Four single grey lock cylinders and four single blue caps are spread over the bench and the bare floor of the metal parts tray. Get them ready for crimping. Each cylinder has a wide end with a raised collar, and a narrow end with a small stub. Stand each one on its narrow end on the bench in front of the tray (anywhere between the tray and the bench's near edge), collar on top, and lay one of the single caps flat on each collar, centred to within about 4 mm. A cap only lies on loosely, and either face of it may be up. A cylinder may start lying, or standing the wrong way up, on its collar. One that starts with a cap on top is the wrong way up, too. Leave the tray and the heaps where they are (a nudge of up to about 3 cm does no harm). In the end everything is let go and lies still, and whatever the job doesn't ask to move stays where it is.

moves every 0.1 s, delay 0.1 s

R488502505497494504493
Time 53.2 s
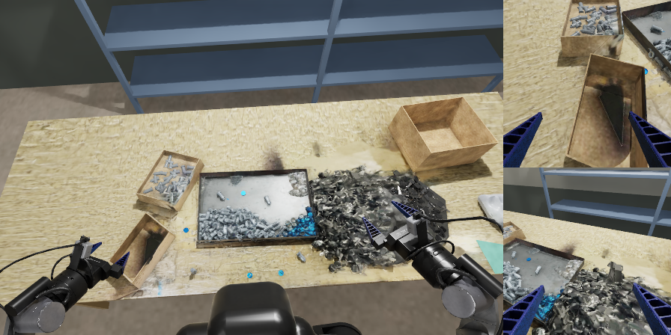C562 R585715328456527585589500546104e609714209 L382749310526559576595498469103e376712193

R475504510495487508493
R470507513494486508490
R469508513494487508493
R476507510496491505500
R477508510496492504493
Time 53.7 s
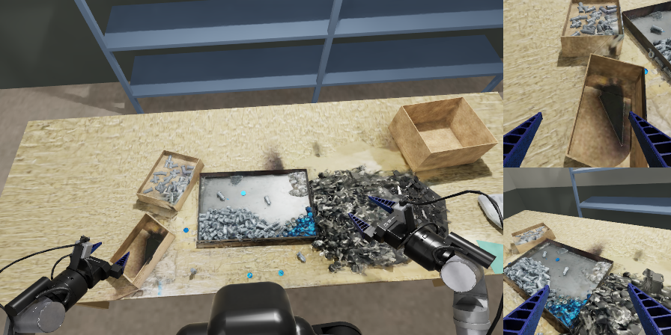C562 R572717332436528572577515562092e613712219 L382749310526559576595498469103e376712193

R471509512496491505494
R469509513496491505500
R469511512496492504493
R469511512496493503493
R469511512496493503500
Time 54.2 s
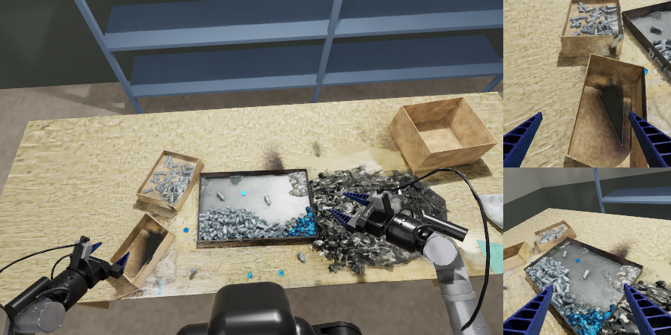C562 R555723338423527558564526572080e615708233 L382749310526559576595498469103e376712193

R469512512496494503493
R469513512496495502493
R469513511497495501500
R469513511497495500493
R469514512497496500494e496504528
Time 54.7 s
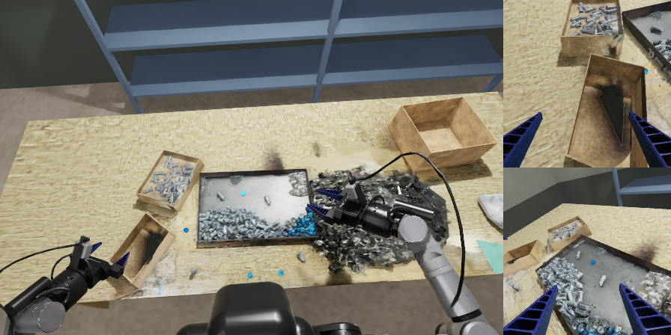C562 R538729344417528548555533576070e614704247 L382749310526559576595498469103e376712193

R469513512497496500500e495511528
R468512511497496500493
R468512512498497498493
R468512511498498498500
R468512510498498498493
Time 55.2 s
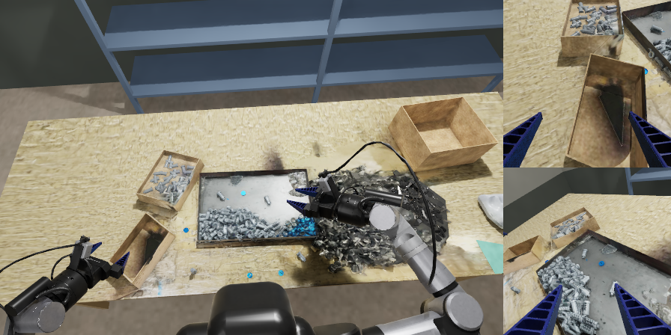C562 R522736349415533542552536577061e610707261 L382749310526559576595498469103e376712193

R468514510498498497493
R469514510498498497500
R469513510498499496493
R469514511498500495494
R468514510499500495500
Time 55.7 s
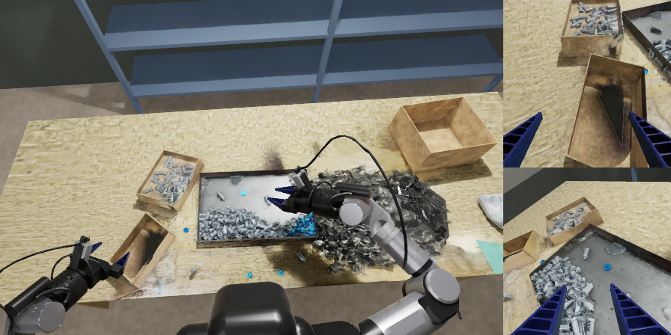C562 R506744354417540539554535577049e603710274 L382749310526559576595498469103e376712193

R469515510498500494493
R469515509498500493493
R469515509499501492500
R469517508498501491493e474502526
R469516509498501491493e470504526
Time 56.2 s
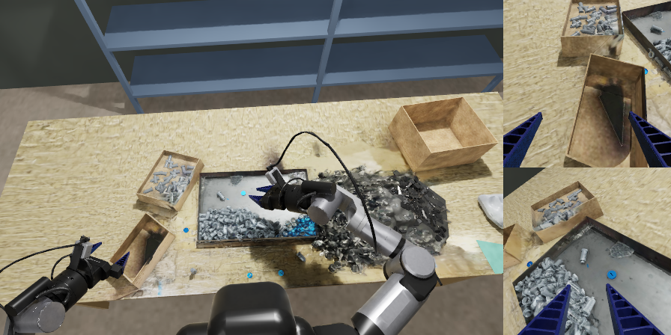C562 R490752358424552539560530575040e591709287 L382749310526559576595498469103e376712193

R470516509498502491500
R471517509499503489493
R471518508498503487494
R474516507498502488500
R478514507499503488500
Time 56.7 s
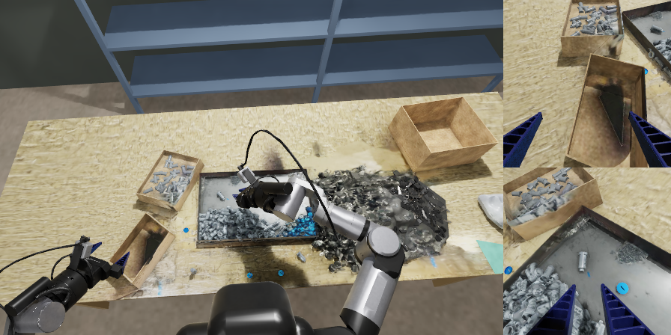C562 R475761362438567540568520571031e573709299 L382749310526559576595498469103e376712193

R482513506499503489500
R483511505499502490500
R489509505499502492500
R492507504499502493500
R494506504499502494500
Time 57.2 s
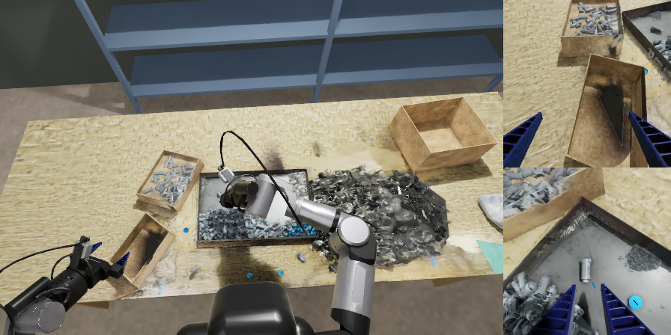C562 R468767364452577541573509567031e557707304 L382749310526559576595498469103e376712193

R494505502499502495500e481502503
R496504502500502495500
R495503502500502496500
R496502502500501496500
R496503501499501496500
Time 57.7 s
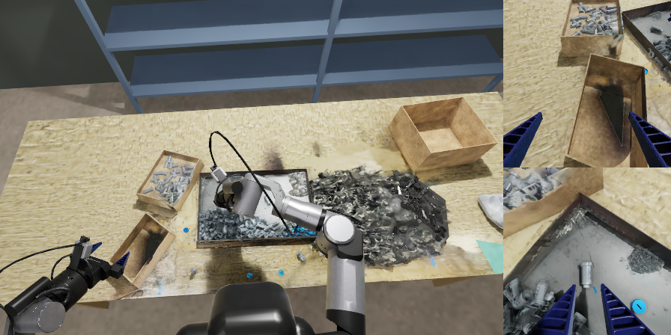C562 R465769365460581542576504565031e548706305 L382749310526559576595498469103e376712193

R496504502499501496500
R498503501
hold
hold
hold
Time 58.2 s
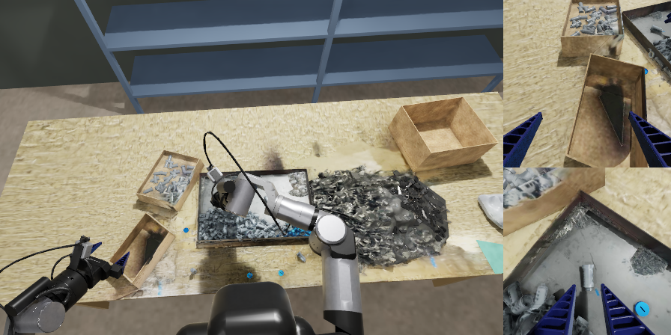C562 R464770365463583542576502565031e544707305 L382749310526559576595498469103e376712193

hold
R499507503
R497513504
R496515503
R497513503
R497510503500499500500
R498508501
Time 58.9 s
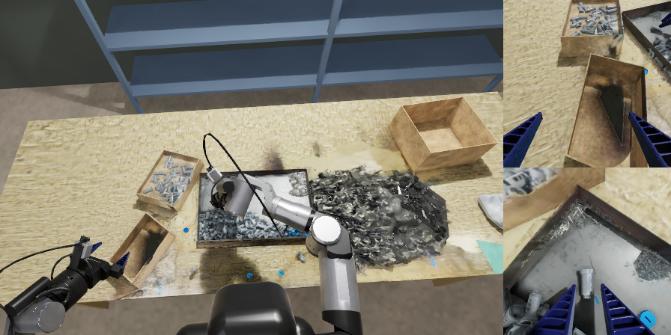C562 R463775367463583542576501565031e542709305 L382749310526559576595498469103e376712193

R499507501
R498507501
R498507501
R498507500500499501500
R499506500
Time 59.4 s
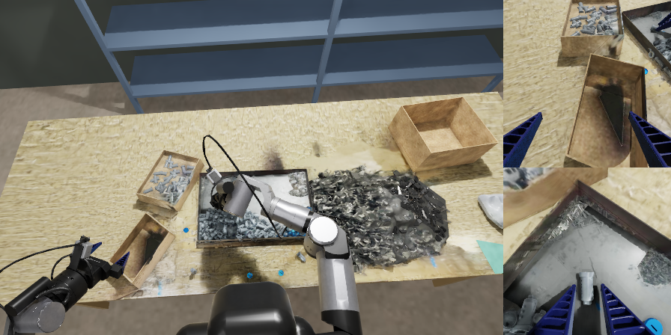C562 R462778367462583542575502566031e541710305 L382749310526559576595498469103e376712193

R500504500500499500479
R500501500500499500479
R499501500500500500487
hold
hold
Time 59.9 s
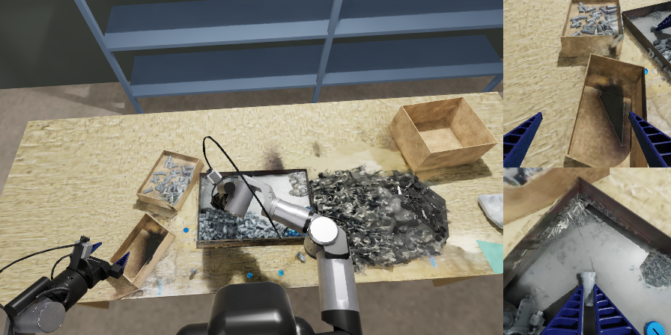C562 R462779367462583541575501566013e541711305 L382749310526559576595498469103e376712193

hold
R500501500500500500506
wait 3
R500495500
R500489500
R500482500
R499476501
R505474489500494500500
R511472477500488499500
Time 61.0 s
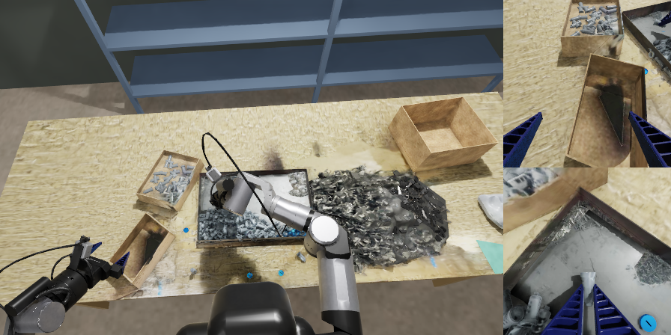C562 R463772365461583539573502568013e544707305 L382749310526559576595498469103e376712193

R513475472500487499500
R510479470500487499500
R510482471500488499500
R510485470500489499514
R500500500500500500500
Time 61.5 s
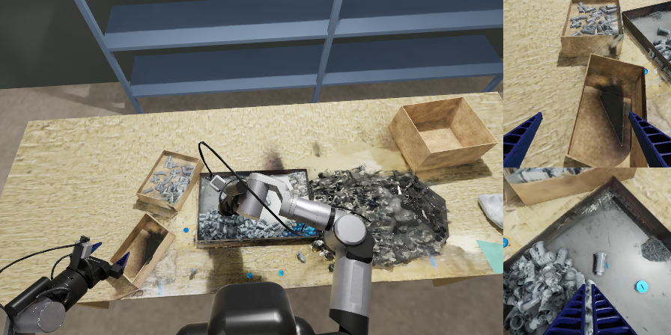C562 R470762351456584530557501582014e555703304 L382749310526559576595498469103e376712193

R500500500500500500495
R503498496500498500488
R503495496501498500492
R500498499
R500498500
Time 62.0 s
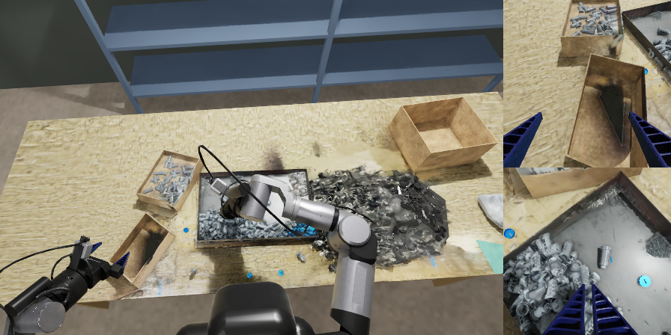C562 R470763350456585530556501583010e557702304 L382749310526559576595498469103e376712193

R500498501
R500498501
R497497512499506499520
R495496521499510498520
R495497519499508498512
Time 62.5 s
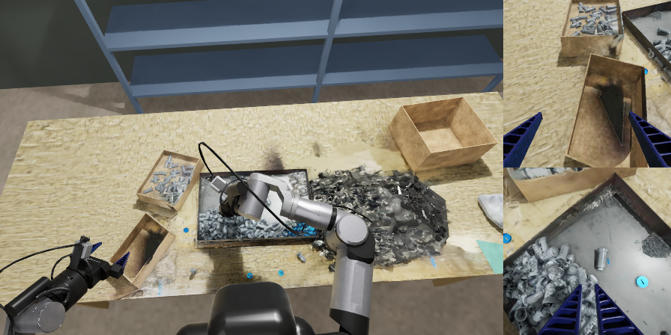C562 R469762353458585531561501580022e555702304 L382749310526559576595498469103e376712193

R498505513499505498500
R499511508499504499500
R499512506500503499500
R499510505500503499500
R499508504
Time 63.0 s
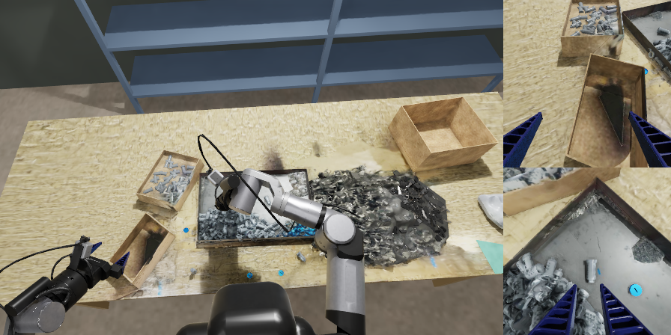C562 R468766359463586534568500574029e548703305 L382749310526559576595498469103e376712193

R500506503499502499500
R500506503
R500506503500502499500
R500506503
R499505502500501500500
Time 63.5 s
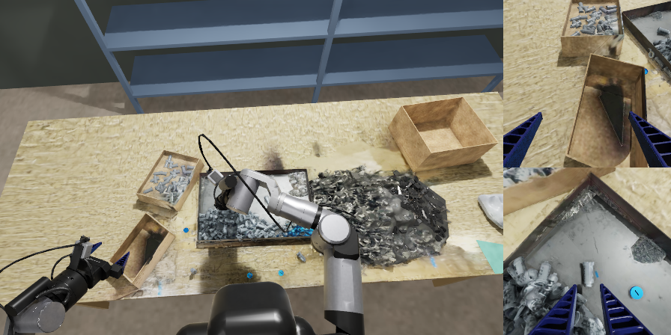C562 R467768360465587535570499572029e545704305 L382749310526559576595498469103e376712193

R499503502
hold
hold
hold
hold
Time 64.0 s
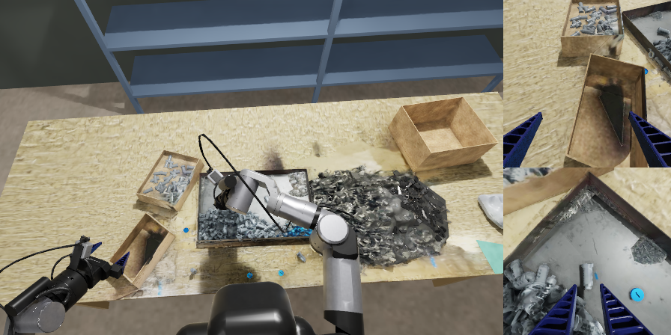C562 R467769361465587535570500571029e545705305 L382749310526559576595498469103e376712193

R499509502
R497516503
R498517502
R498513502
R499510503
R500508502499500499500
